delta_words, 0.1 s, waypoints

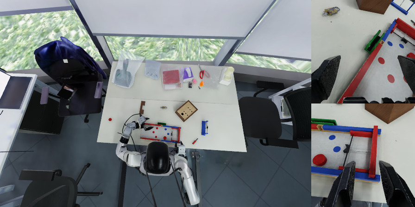R 192 1058 43, -3 47 88, 100 1 2, 33. L -30 1061 194, 87 42 25, 40 -32 -86, 83. Camera 1122, 1 95 32, 100 -1 0

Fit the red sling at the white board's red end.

R down 6 near 17 cw 4 close 1
